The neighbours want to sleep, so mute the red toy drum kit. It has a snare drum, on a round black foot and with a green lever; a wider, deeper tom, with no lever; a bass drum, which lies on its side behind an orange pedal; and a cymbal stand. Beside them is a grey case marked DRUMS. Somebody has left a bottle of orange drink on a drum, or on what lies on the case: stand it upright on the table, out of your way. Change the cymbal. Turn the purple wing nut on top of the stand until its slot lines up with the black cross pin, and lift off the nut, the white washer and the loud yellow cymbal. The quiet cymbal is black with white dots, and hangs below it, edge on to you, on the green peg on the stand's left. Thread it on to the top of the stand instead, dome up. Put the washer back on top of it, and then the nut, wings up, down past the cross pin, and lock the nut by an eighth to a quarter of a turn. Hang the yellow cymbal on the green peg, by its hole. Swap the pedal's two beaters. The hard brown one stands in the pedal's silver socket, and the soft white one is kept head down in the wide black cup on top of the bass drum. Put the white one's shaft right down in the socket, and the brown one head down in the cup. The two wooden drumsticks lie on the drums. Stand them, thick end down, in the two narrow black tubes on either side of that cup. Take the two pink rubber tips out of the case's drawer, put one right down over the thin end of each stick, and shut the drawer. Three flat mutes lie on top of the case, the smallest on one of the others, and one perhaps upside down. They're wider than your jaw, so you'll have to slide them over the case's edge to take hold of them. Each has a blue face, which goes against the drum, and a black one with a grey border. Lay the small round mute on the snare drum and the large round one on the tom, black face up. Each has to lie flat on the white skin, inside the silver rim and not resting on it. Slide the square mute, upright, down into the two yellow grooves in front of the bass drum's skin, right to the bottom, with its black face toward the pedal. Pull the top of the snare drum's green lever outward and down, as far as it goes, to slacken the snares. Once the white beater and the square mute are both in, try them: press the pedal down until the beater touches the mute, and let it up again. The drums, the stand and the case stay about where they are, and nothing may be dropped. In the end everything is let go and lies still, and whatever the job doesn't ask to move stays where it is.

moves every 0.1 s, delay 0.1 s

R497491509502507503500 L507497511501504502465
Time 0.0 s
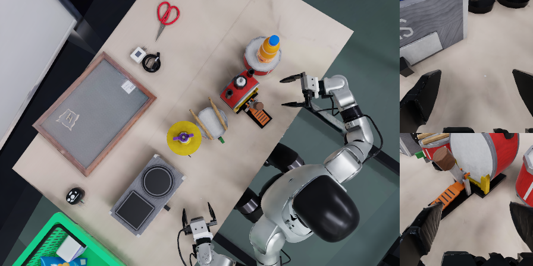C585 R568780312408539494498509600082e625756273 L497788214481551584597494526082e547752162

R494481519504514507500 L514493521502507503465
R490466533508524513500 L524487539503513506478
R488456542510531516500 L531484550504518508495
R488451546511535518500 L534483557505522509500
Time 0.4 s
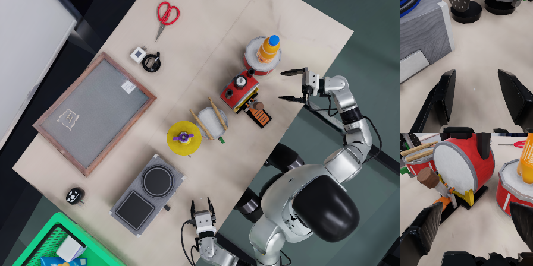C585 R565773320406530515517503599082e624758271 L502785223487548587599498516048e546753163

R488450547512536518500 L535483558505523510500
R490457540510530515500 L535485557505524509500
R493466532508524511500 L537486556505525509500
R497482518504513505500 L536488556505525508500
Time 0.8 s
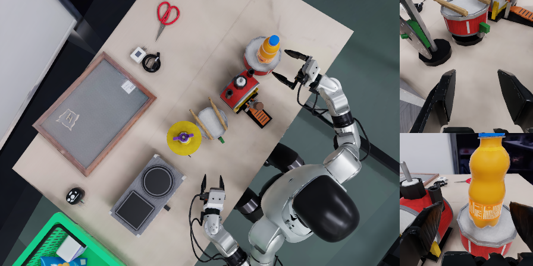C585 R561759334414509551551499586082e619763270 L511779241504542591599509492048e540757166

R498493507502505502500 L537490556505525508500
L538494555504525507500
L538497554503525506500
R498499500 L538502553502523505500
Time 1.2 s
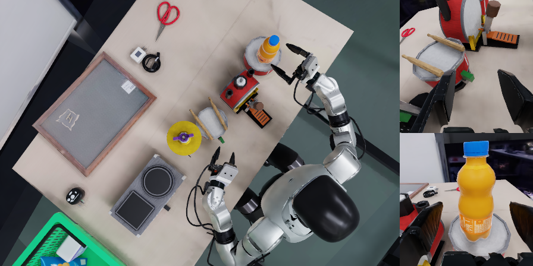C585 R560755339420503560560500580082e616764271 L523773265530534589589524461048e523764182

R498498499 L539504552502523504500
R499499499 L540507551502521504500
L542508551503520503500
L536510542502515502500
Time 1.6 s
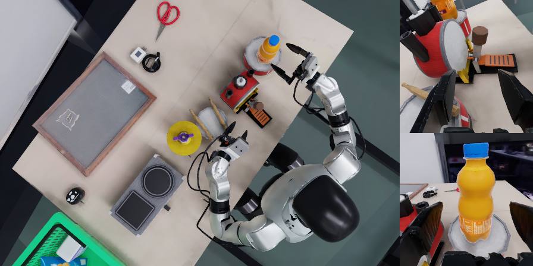C585 R560754339421503561561500579082e616764271 L535772284551532580574531441048e517767202

L529510533501511502500
L517506517501506502500
L509501508501503502500
L504496502
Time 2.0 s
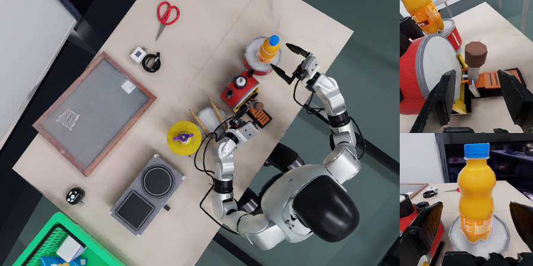C585 R560754339420503561561499580082e616764271 L544776294559532574567531433048e518767215

L502496502
L502495502
L503494502
L502495502
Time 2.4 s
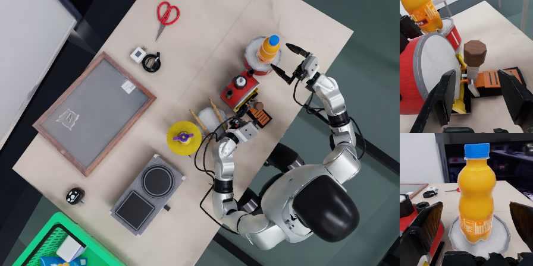C585 R560754339420503561561499580082e616764271 L544776294559532574567532433048e518767215

L501496501
L500498501
hold
hold
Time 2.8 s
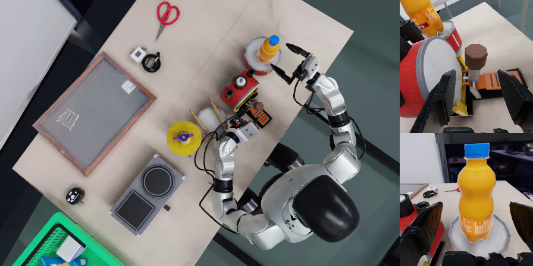C585 R560754339420503561561499580082e616764271 L544775295559532574566533433048e518767216

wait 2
R493500506 L507501508501500501500
R486500512501501500500 L514503515502500502500
R482501516 L517507519
R482503517 L516510519
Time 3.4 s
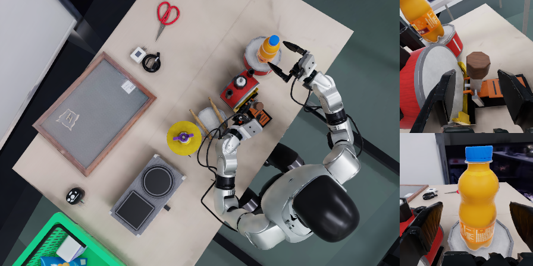C585 R556754341420502560560499580082e613764274 L547775298559531574566535433048e519766218

R483503515 L509508512
R484503513 L503506505
R486503511 L500503501500500500460
R486502511 L500501500500500500460
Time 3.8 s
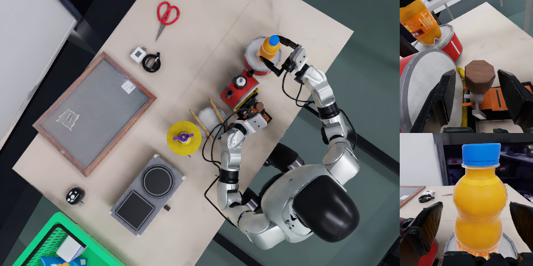C585 R550754346421502561561499579082e608763278 L550777302559532575565536433041e521766222

R491501508 L501501500500500500467
R495501504 L501501500500500500472
R498499501500500500460 L502494498500500500472
R498497501501500500460 L504487497500500500472
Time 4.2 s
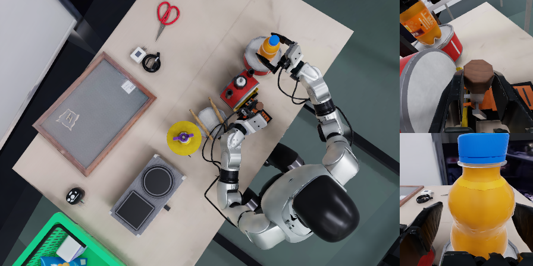C585 R548755348421503561561499579082e606762280 L550777302559532575565536433028e521766222

R498497500501500501460 L506479495
R498497500501500501460 L506476493
R498497500501500501460 L506474493
R498498500501499500460 L506474493
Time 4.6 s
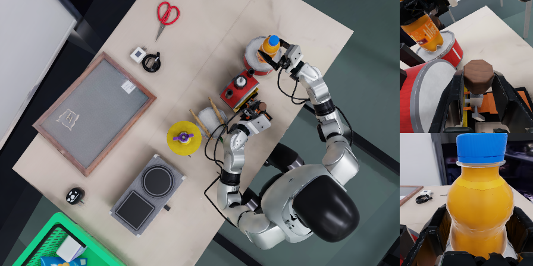C585 R548755348421503561561499579056e606762280 L552771300558532575565536434028e521766222

R501487502 L503484496
R504477503 L501492498
R525476518501501500490 L500498499
R543477532502502503490 L500498500
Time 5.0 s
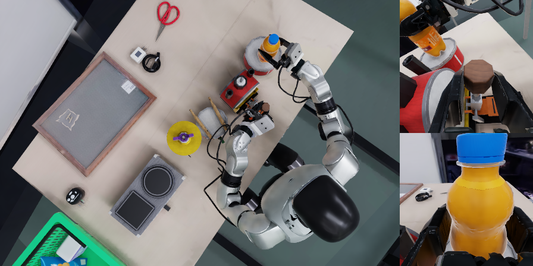C585 R549753349421506561561498580056e606760282 L553766299558532575565537434028e521765223

R556490542502507503490 L500497500
R558500542502509503490 L500498500
R557512539503517502490
R559521537503524501490
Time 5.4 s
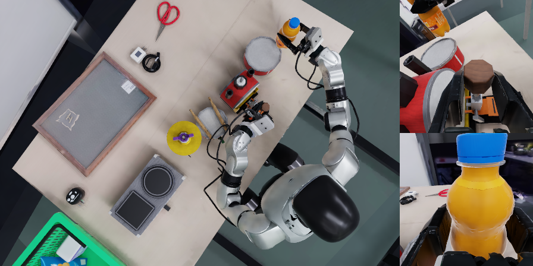C585 R563752361424505565565499576056e608754287 L553766299558532575565537434028e521765223

R555531527503536501490
R551536518503545501490
R541525503503549500490
R538507495505552498490
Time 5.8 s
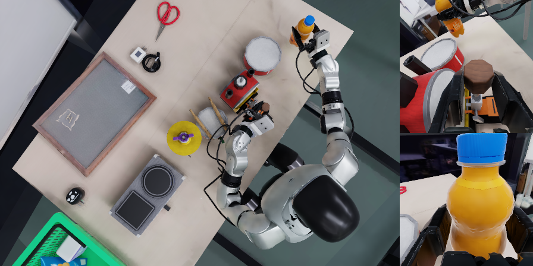C585 R583769371462507592593501538056e605758284 L553766299558532575566536434028e521765223

R524496494506535497490
R513495497505518497490
R506498501504506498490
R500500501504501499490
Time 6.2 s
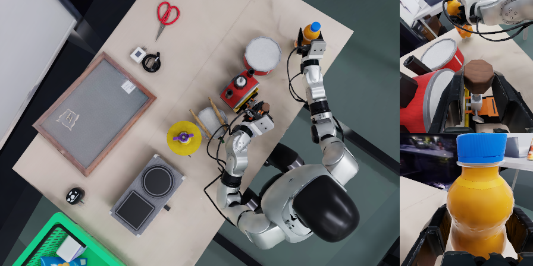C585 R591773370500507600600498500056e601764278 L553766299558532575565536434028e521765223

R499501502504500499490
R499500501504499499490
R499498501503499499490
R499497501
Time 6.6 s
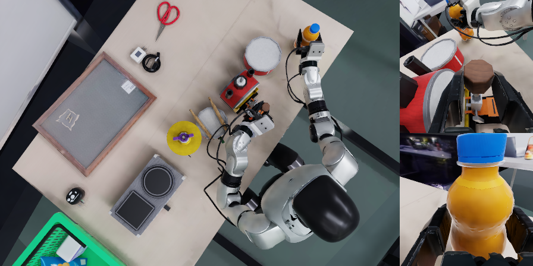C585 R592776370502505600600499499056e599764279 L553766299558532575565536434028e521765223

R499498501
R499499501
hold
R499500501
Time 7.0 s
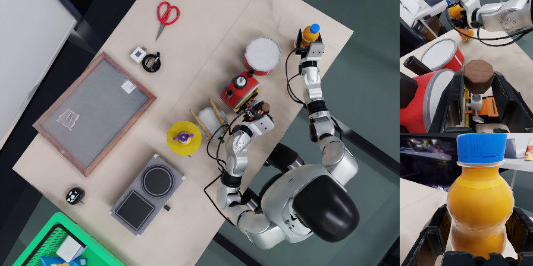C585 R592776370502504600600499499056e599764279 L553766299558532575565536434028e521765223

hold
hold
hold
hold
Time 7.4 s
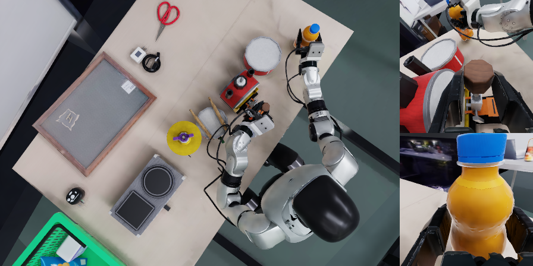C585 R592776370501503600600499499056e599764280 L553766299558532575565536434028e521765223

R499499501500500498527
R500499500500500499527
R500500500500500499522
hold
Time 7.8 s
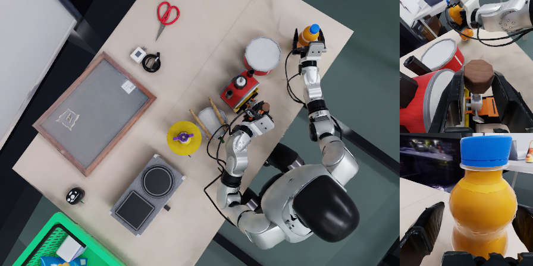C585 R591775371500503600600498500079e599764280 L553766299558532575565536434028e521765223

hold
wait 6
R500499496 L497495498507502507490
R500499492 L494490495514503514490
R499496485 L490484491525505526490
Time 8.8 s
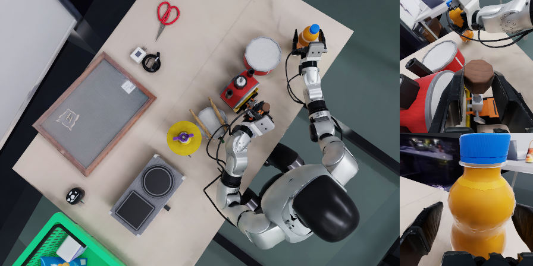C585 R592776370501503600600496500081e600764278 L553765299558531575563541434028e520765222

R497496480 L488480490533507533490
R497493475 L488477488537509537490
R497491472 L488477488538510537490
R493489467500490505460 L489476489539511537490
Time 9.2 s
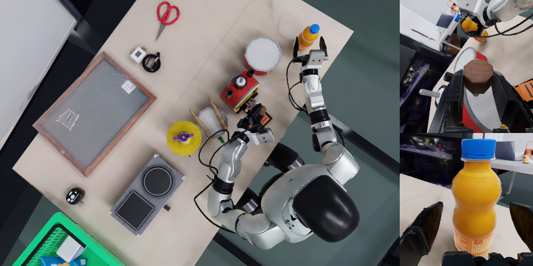C585 R592775362501504600600495500081e604768270 L548758296555522581534582454028e513762217

R490487463499482507460 L488477490538512537490
R481481456495468510461 L485479492538511536490
R472477451491458513480 L484480492537511536490
R465470449486452515493 L483481493537511536490
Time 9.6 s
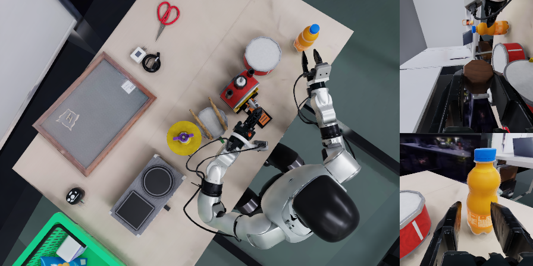C585 R589772348475508597597501525033e613769259 L544749293560509580487599498028e506756214

R460466449483451516500 L482481495537511536490
R456464450479452517500 L483485497530509531490
R455464451476454517500 L484489499524507525490
R455463454473456518500 L487495501513503514490
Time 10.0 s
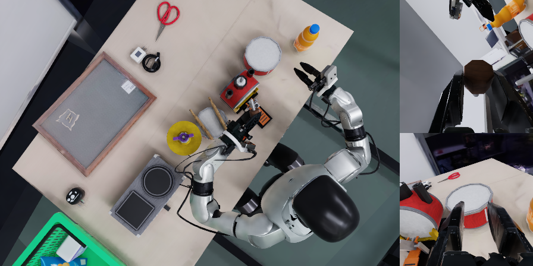C585 R577762332429515569571520568029e626762259 L541742291569503572456581539028e502750216

R454461456472456518500 L489498502506499506490
R454463458472457519500 L491499502501497501490
R453464458472457520500 L492497502
R454468458473456520500 L493498502
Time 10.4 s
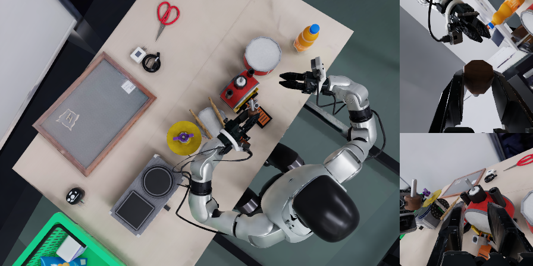C585 R557745314401508509512554583029e625752276 L539741291572504570448570549028e501748217

R454471458475455519500 L493497502
R464479466481462516500 L494498502
R472487473486470513500 L496499501
R486497486491484506500 L497499501
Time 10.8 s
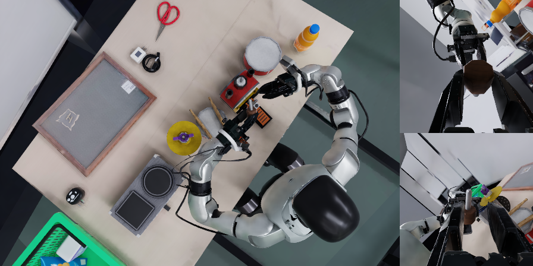C585 R541734300411483459459569560029e611749289 L538740291570504571447570548028e501748216

R495498495495493503500
R501497501498499502500
R501494502
R501493502499500503500
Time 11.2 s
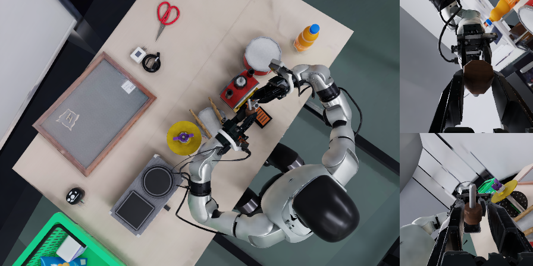C585 R538736297416480451452571552029e606749291 L537740291570504571447570548028e501748216

R501493502499500503500
R501494502
R501496501
R500497500
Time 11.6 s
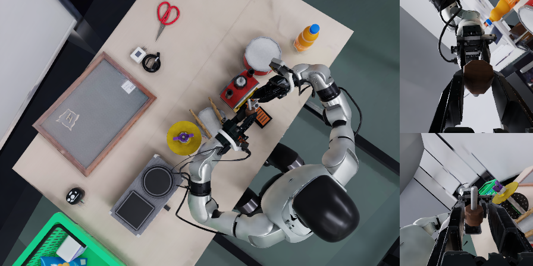C585 R539734298416478451451571552029e606749291 L537740291570504571447570548028e501748216

hold
hold
hold
hold
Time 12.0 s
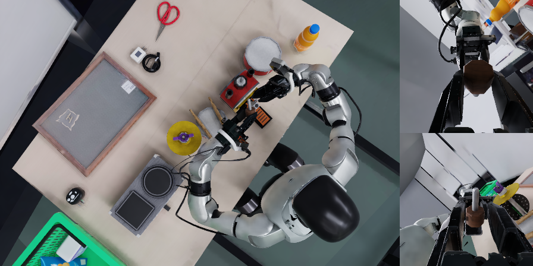C585 R539734298416477451451570551029e606749291 L537740291570504571447570548028e501748216

hold
R492498494
R485497489499498499500
R480494486
R479494486
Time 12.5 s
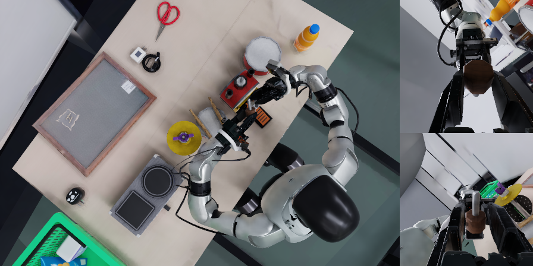C585 R535733295416477450450571550029e604750291 L537740291570504571447570548028e501748216

R487498490
R495499495
hold
hold
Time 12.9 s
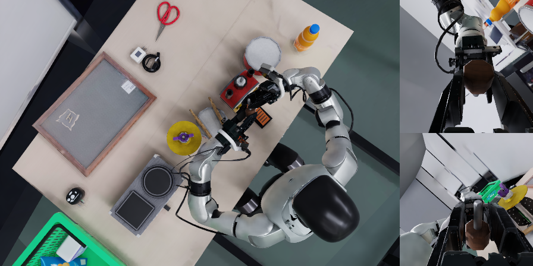C585 R531732293417477450450571550029e600751291 L537740291570504571447570548028e501748216

R500500500500500500472
R500500500500500500472
R500500500500500500486
R500500499500500500493
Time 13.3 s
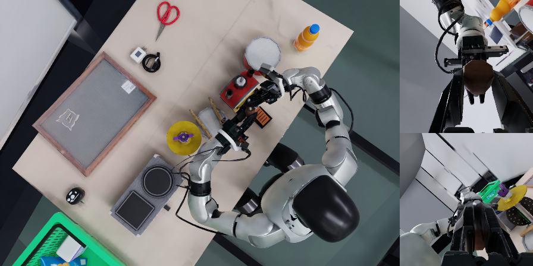C585 R531732293417477450451571550008e600751291 L537740291570503571448570548028e501748216

R500500500500500500493
R500500500500500500493
hold
hold
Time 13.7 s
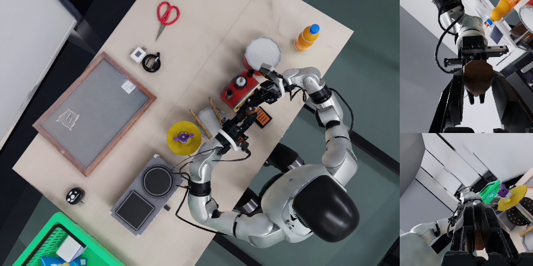C585 R531732293416477450451571550008e600751291 L537740291570503571448570548028e501748216

hold
hold
L501501500500500500516
L500500500500500500516
L500500500500500500513
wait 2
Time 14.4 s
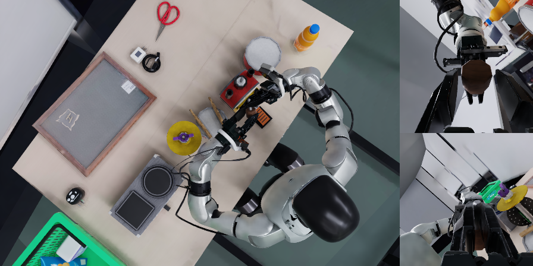C585 R531732292417477450450571550008e600751291 L537740292570504571447570548042e501747216

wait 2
L493500492
L485499484
L479499478
L480497477
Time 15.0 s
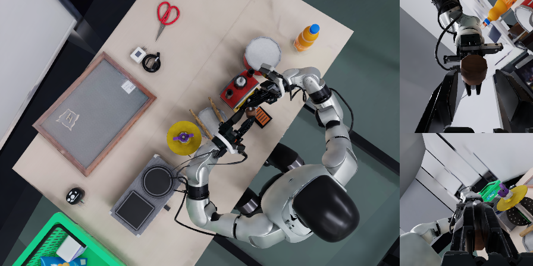C585 R531732293417477450451571550008e600751291 L535741289569504572447570548043e500747214

R513503503500505500493 L488497485
R526507506500510500493 L496498493
R545513511501519501493 L500501502495499492485
R554516515503526502493 L500503506489497485485
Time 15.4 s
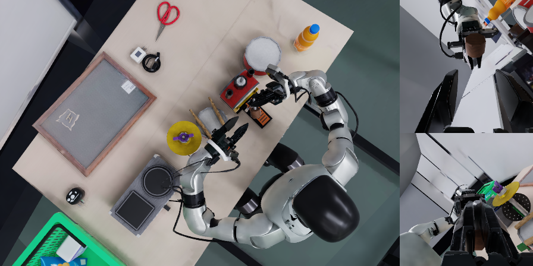C585 R537736294412479458457574552008e607754287 L530740284570503571448571548040e499746209

R548513513504528503493 L499505513481494473491
R536506511505526503493 L499507517475493465500
R519499506504516503493 L499508520472492460500
R508496503503507502493 L498508520472492460500
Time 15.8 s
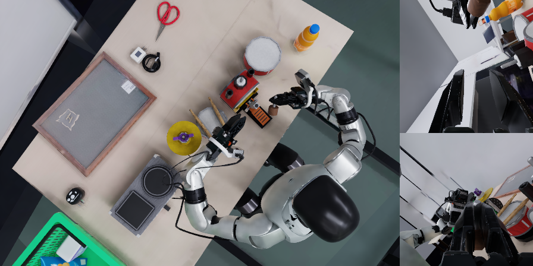C585 R552743299403478487475573563008e622759273 L530742288565499576471592527028e501749211

R502496501 L498508520472492460500
L498508521471492460500
L499509521471492459500
L501509520471492460500
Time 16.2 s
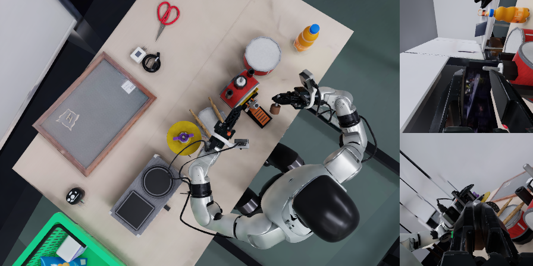C585 R553742299403478489476571566008e623760271 L529745295554496584517598494028e504754213

L501510519471492460500
L502510519471493460500
L501511519471492460500
L501511519471492461500
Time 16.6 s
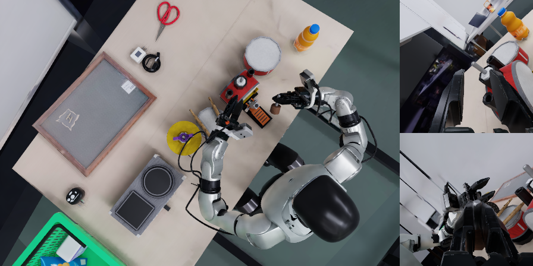C585 R553742299403477490476571566008e623760271 L529747301544501590557577471028e508758216

L501511518471493462500
L502511518472493462500
L502510515476494467500
L500511512479495474500
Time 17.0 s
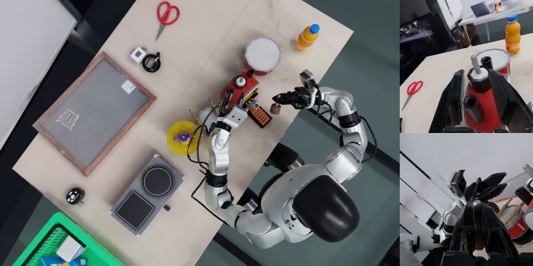C585 R553742299403477490476571566008e623760271 L529750309537513592589523461028e512759224

L501507506488497485500
L502504502494499494500
L504501500
L505500500
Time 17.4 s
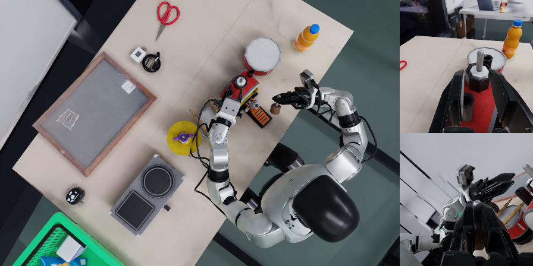C585 R553742299403477490476571566008e623760271 L528752311535519592593500464028e514758228

L505498501
L505498501
L504499500
L504500500
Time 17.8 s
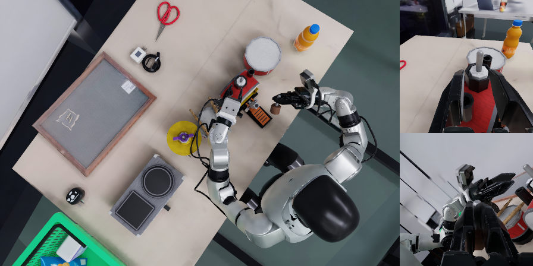C585 R553742299403477490476571566008e623760271 L528752311535519592593500464028e514758228

L503500500
hold
hold
hold
